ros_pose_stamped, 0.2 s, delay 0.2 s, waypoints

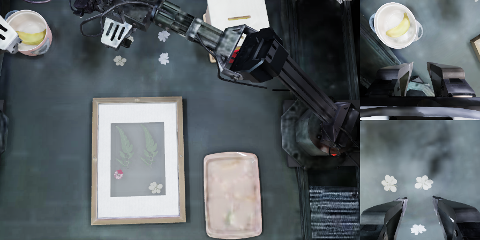R 261 50 49, 0 -1 -100, 93 -37 0, 38. L 187 303 167, 1 -1 -100, -57 -82 0, 24. Camera -79 -55 810, 14 -4 -99, -1 -100 4
right_pose: {position: {x: 0.2614, y: 0.0499, z: 0.0490}, orientation: {x: 0.828, y: 0.560, z: -0.004, w: 0.002}}
right_gripper: {position: 0.0377}
left_pose: {position: {x: 0.1870, y: 0.3029, z: 0.1669}, orientation: {x: 0.954, y: -0.300, z: 0.004, w: 0.002}}
left_gripper: {position: 0.0242}

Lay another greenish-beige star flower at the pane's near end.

right_pose: {position: {x: 0.2498, y: 0.0569, z: 0.0483}, orientation: {x: 0.828, y: 0.561, z: -0.003, w: 0.000}}
right_gripper: {position: 0.0428}
left_pose: {position: {x: 0.1877, y: 0.3027, z: 0.1672}, orientation: {x: 0.954, y: -0.300, z: 0.004, w: 0.002}}
left_gripper: {position: 0.0238}
